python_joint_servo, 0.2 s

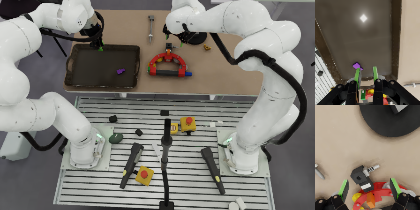R joints 27 19 8 -107 1 129 64, 525 -45 65, -1 7 -100, -47 -88 -5, 88. L joints -39 -26 29 -143 9 121 -100, 415 337 151, 0 -9 -100, 100 -6 0, 29. Camera -313 9 1073, 41 2 -91, 4 -100 -1
right.servo_j([0.473, 0.339, 0.134, -1.860, 0.018, 2.248, 1.118])
right.gripper.move(0.088)
left.servo_j([-0.674, -0.460, 0.511, -2.493, 0.160, 2.116, -1.747])
left.gripper.move(0.029)

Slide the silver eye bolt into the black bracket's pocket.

right.servo_j([0.467, 0.381, 0.157, -1.818, -0.037, 2.225, 0.914])
